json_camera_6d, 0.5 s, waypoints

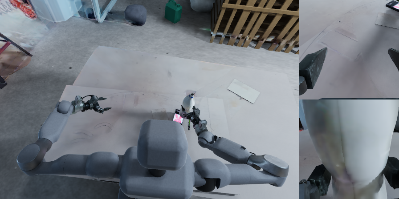R 268 41 1266, -28 -70 66, 96 -22 16, 68. L -296 28 1250, 76 -10 64, 49 73 -47, 87. Camera 1245, 2 -55 -84
{"right": {"position": [0.268, 0.041, 1.266], "rotation": [-0.035, -0.683, -0.730, 0.960, -0.225, 0.164], "gripper": 0.068}, "left": {"position": [-0.296, 0.028, 1.250], "rotation": [0.426, -0.672, -0.605, 0.493, 0.734, -0.468], "gripper": 0.087}}

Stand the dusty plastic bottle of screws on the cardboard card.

{"right": {"position": [0.120, 0.041, 1.271], "rotation": [-0.077, -0.662, -0.745, 0.827, -0.460, 0.324], "gripper": 0.045}, "left": {"position": [-0.296, 0.028, 1.250], "rotation": [0.426, -0.673, -0.605, 0.493, 0.733, -0.468], "gripper": 0.088}}
